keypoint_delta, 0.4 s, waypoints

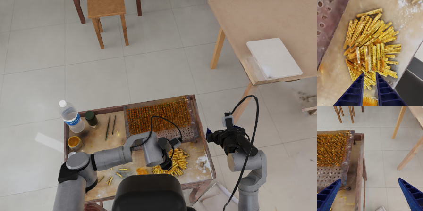R 260 1054 467, -16 60 78, 98 1 19, 103. L 14 1173 339, 24 96 11, 61 -6 -79, 22. Camera 1248, -1 88 48, 100 2 0

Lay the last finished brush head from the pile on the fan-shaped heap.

R500500500500500500500500500 L492457491504500496495500508
